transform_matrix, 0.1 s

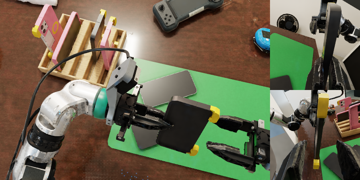R 232 -101 218, 8 100 -1, 92 -8 -39, 45. L 233 -9 209, -8 -100 -1, -92 7 38, 10. Camera 120 25 705, 31 7 -95, 22 -98 0
right matrix: 0.388 0.918 0.079 0.232 -0.023 -0.076 0.997 -0.101 0.921 -0.389 -0.008 0.218; gripper: 0.045
left matrix: 0.375 -0.923 -0.082 0.233 -0.041 0.072 -0.997 -0.009 0.926 0.378 -0.011 0.209; gripper: 0.010

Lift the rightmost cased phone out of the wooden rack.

right matrix: 0.385 0.919 0.080 0.233 -0.029 -0.075 0.997 -0.107 0.922 -0.386 -0.002 0.224; gripper: 0.046
left matrix: 0.381 -0.921 -0.078 0.234 -0.033 0.071 -0.997 0.017 0.924 0.382 -0.004 0.209; gripper: 0.000
